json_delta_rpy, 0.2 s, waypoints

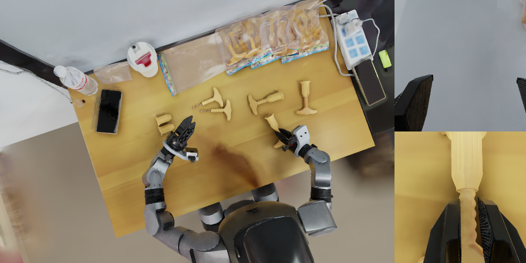R 211 -215 20, 74 34 -58, 24 -94 -24, 12. L 336 71 152, 53 -82 23, 38 -1 -93, 68. Camera 271 85 978, 4 -2 -100, -33 -94 1

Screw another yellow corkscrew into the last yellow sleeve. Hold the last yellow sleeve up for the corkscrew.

{"right": {"position": {"x": -7.8, "y": 0.0, "z": -4.1}, "rotation": {"roll": 0.2, "pitch": 1.3, "yaw": 0.3}, "grip": 0.00}, "left": {"position": {"x": -0.4, "y": 0.2, "z": 0.3}, "rotation": {"roll": 0.2, "pitch": -0.3, "yaw": 0.3}, "grip": 0.83}}
